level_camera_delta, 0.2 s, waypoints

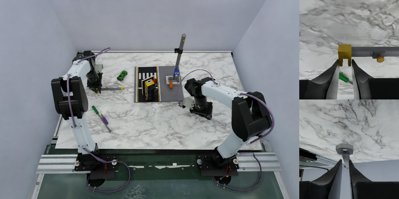R 323 777 329, 31 94 -15, 42 0 91, 9. L -308 790 504, -2 99 14, 100 1 5, 18. Camera 840, 0 87 49, 100 0 0

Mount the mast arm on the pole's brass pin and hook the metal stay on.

R500500500500500500491 L500484503503499500482
